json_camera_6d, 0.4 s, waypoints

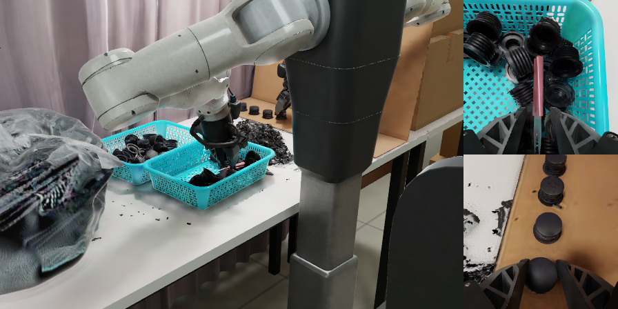R 157 -135 1814, -42 68 60, 56 -32 76, 31. L -13 23 1381, 21 75 63, 78 26 -56, 26. Camera 626, 1 -92 -39
{"right": {"position": [0.157, -0.135, 1.814], "rotation": [-0.710, -0.660, 0.245, 0.564, -0.325, 0.759], "gripper": 0.031}, "left": {"position": [-0.013, 0.023, 1.381], "rotation": [0.584, -0.613, 0.533, 0.785, 0.256, -0.565], "gripper": 0.026}}

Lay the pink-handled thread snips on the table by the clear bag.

{"right": {"position": [0.158, -0.122, 1.819], "rotation": [-0.711, -0.659, 0.246, 0.563, -0.324, 0.760], "gripper": 0.044}, "left": {"position": [-0.009, 0.038, 1.392], "rotation": [0.581, -0.614, 0.534, 0.785, 0.249, -0.568], "gripper": 0.014}}
